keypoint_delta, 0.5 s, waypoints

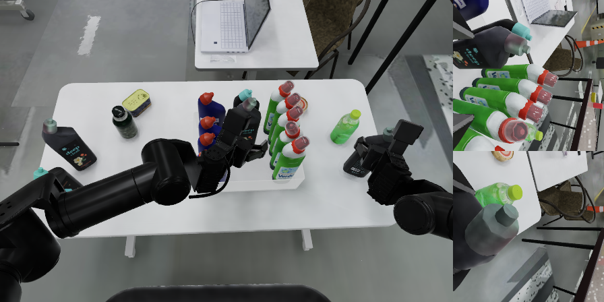R 446 680 387, 34 55 76, 92 -1 -40, 77. L 79 636 392, 50 50 71, 82 -1 -57, 89. Camera 851, 2 88 47, 100 -2 0

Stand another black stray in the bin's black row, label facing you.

R498455458480496485414498548 L488480480530506417557503491
